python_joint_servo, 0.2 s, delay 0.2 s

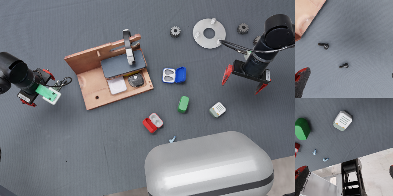R joints 41 126 -64 20 -88 92, 339 -256 204, -32 19 -93, -50 -87 -1, 98. L joints -37 129 -86 4 86 90, 477 377 155, 0 0 -100, -73 68 0, 98. Camera 165 84 1024, 24 -5 -97, -21 -98 0
right.servo_j([0.711, 2.201, -1.117, 0.356, -1.538, 1.611])
right.gripper.move(0.098)
left.servo_j([-0.647, 2.245, -1.503, 0.068, 1.495, 1.571])
left.gripper.move(0.098)

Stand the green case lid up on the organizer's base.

right.servo_j([0.711, 2.201, -1.117, 0.356, -1.540, 1.609])
right.gripper.move(0.099)
left.servo_j([-0.723, 2.265, -1.420, 0.025, 1.556, 1.473])
left.gripper.move(0.080)
